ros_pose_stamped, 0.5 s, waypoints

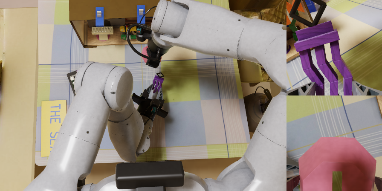R 423 -37 232, 5 15 -99, 95 -30 0, 65. L 346 -47 81, 85 -34 -40, -47 -84 -28, 30. Camera 91 11 1116, 22 -1 -98, -5 -100 0
right_pose: {position: {x: 0.4234, y: -0.0370, z: 0.2325}, orientation: {x: -0.805, y: -0.588, z: -0.068, w: 0.047}}
right_gripper: {position: 0.0650}
left_pose: {position: {x: 0.3461, y: -0.0469, z: 0.0813}, orientation: {x: 0.787, y: -0.284, z: 0.547, w: 0.019}}
left_gripper: {position: 0.0300}

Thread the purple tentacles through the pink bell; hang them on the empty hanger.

right_pose: {position: {x: 0.4235, y: -0.0371, z: 0.2324}, orientation: {x: -0.805, y: -0.588, z: -0.068, w: 0.046}}
right_gripper: {position: 0.0548}
left_pose: {position: {x: 0.3359, y: -0.1187, z: 0.0952}, orientation: {x: 0.763, y: -0.256, z: 0.582, w: 0.119}}
left_gripper: {position: 0.0000}
